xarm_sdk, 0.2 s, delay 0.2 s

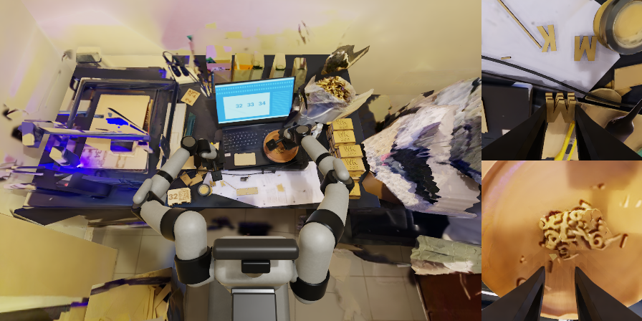R 581 -169 74, 12 -1 -99, 89 44 10, 28. L 460 165 75, 1 -2 -100, -26 97 -2, 28. Camera -106 21 1218, 47 2 -88, 3 -100 -1
right.set_servo_cartesian([580.7, -168.6, 73.5, 174.0, 3.7, 115.9])
right.set_gripper_position(269)
left.set_servo_cartesian([460.0, 164.8, 74.7, -178.9, 0.3, -165.1])
left.set_gripper_position(260)

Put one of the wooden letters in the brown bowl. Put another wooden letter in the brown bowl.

right.set_servo_cartesian([561.1, -179.0, 121.8, 173.2, 3.0, 117.7])
right.set_gripper_position(299)
left.set_servo_cartesian([506.6, 62.8, 106.5, -173.4, 0.7, -140.0])
left.set_gripper_position(0)
